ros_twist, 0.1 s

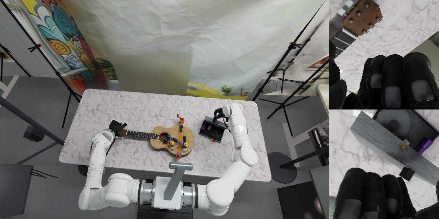R 573 -352 175, -32 49 -81, -81 31 50, 65, tips -7 -112 216, 12 -188 210, 12 -122 113, 25 -126 115, 25 -115 98. L 426 377 175, -1 -11 -99, 100 -6 0, 56, tips -30 132 197, -20 198 201, -9 130 109, -4 126 98, 9 126 85. Camera -80 13 1416, 50 3 -87, 7 -100 0

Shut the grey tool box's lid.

right_twist: {linear: {x: 0.000, y: 0.000, z: 0.000}, angular: {x: 0.00, y: 0.00, z: 0.00}}
right_gripper: {position: 0.067}
right_thumb: {thumb_x: 0.000, thumb_y: 0.000, thumb_z: 0.000}
right_index: {index_x: 0.000, index_y: 0.000, index_z: 0.000}
right_middle: {middle_x: 0.000, middle_y: 0.000, middle_z: 0.000}
right_ring: {ring_x: 0.000, ring_y: 0.000, ring_z: 0.000}
right_little: {little_x: 0.000, little_y: 0.000, little_z: 0.000}
left_twist: {linear: {x: 0.000, y: 0.000, z: 0.000}, angular: {x: 0.00, y: 0.00, z: 0.00}}
left_gripper: {position: 0.059}
left_thumb: {thumb_x: 0.000, thumb_y: 0.000, thumb_z: 0.000}
left_index: {index_x: 0.000, index_y: 0.000, index_z: 0.000}
left_middle: {middle_x: 0.000, middle_y: 0.000, middle_z: 0.000}
left_ring: {ring_x: 0.000, ring_y: 0.000, ring_z: 0.000}
left_little: {little_x: 0.000, little_y: 0.000, little_z: 0.000}
